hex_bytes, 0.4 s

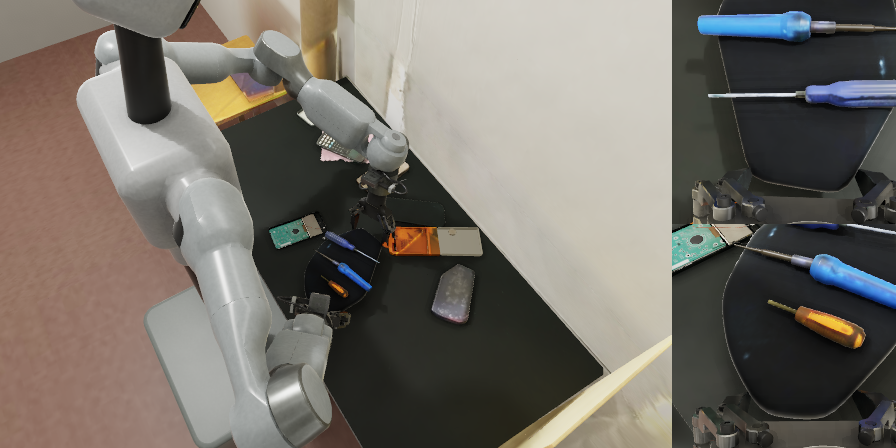R -26 1241 519, 9 83 55, 98 2 -18, 88. L 88 1232 725, -13 94 -33, -82 9 57, 89. Camera 1286, 0 85 53, 100 0 0

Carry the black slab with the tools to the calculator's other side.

86B7BE85081C7F67C920E7BA8A67D380E8047B920D
